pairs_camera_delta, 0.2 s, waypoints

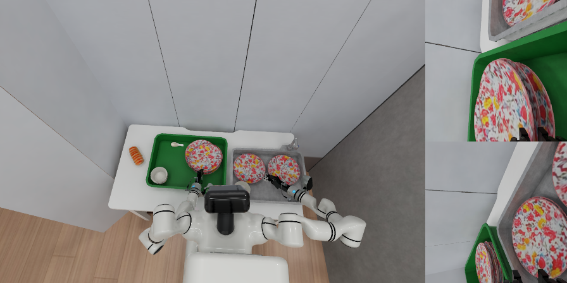R 328 211 1307, -63 -37 69, 30 70 65, 26. L -66 190 1404, 18 -49 86, 3 87 49, 17. Camera 1435, 0 -46 -89

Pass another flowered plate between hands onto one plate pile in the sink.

R: position x=-45 y=-3 z=-15 rotation rx=+0.0 ry=-1.7 rz=-3.4 grip=+1 | L: position x=+4 y=-7 z=+10 rotation rx=+0.0 ry=+0.4 rz=-0.2 grip=+1
